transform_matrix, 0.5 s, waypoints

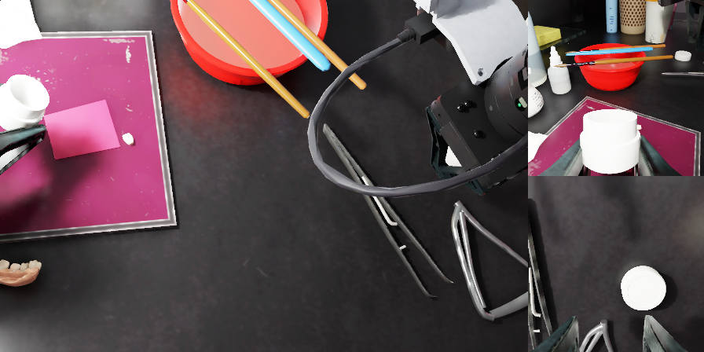R 305 -329 50, 13 3 -99, 43 -90 3, 42. L 337 -18 64, 44 -88 -14, -89 -45 1, 31. Camera 3 3 713, 39 -25 -89, -15 -97 20
right matrix: 0.892 0.432 0.135 0.305 0.432 -0.901 0.034 -0.329 0.136 0.028 -0.990 0.050; gripper: 0.042
left matrix: 0.073 -0.893 0.444 0.337 -0.125 -0.450 -0.884 -0.018 0.990 0.009 -0.144 0.064; gripper: 0.031

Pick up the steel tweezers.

right matrix: 0.886 0.424 0.187 0.280 0.415 -0.906 0.087 -0.273 0.206 0.001 -0.979 0.055; gripper: 0.036
left matrix: 0.074 -0.892 0.445 0.337 -0.124 -0.451 -0.884 -0.018 0.989 0.011 -0.144 0.064; gripper: 0.019
